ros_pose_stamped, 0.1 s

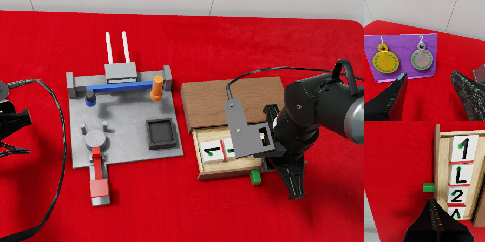R 236 -261 70, 0 -1 -100, 100 4 0, 0. L 365 237 93, 87 23 -45, 26 -96 2, 74. Camera 4 4 690, 46 -17 -87, -11 -99 13
right_pose: {position: {x: 0.2358, y: -0.2614, z: 0.0695}, orientation: {x: 0.694, y: 0.720, z: -0.002, w: 0.002}}
right_gripper: {position: 0.0000}
left_pose: {position: {x: 0.3647, y: 0.2366, z: 0.0931}, orientation: {x: -0.842, y: -0.117, z: -0.522, w: 0.062}}
left_gripper: {position: 0.0735}

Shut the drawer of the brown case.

right_pose: {position: {x: 0.2036, y: -0.2554, z: 0.0426}, orientation: {x: 0.697, y: 0.717, z: 0.003, w: 0.000}}
left_pose: {position: {x: 0.3649, y: 0.2366, z: 0.0930}, orientation: {x: -0.843, y: -0.117, z: -0.522, w: 0.061}}
left_gripper: {position: 0.0740}
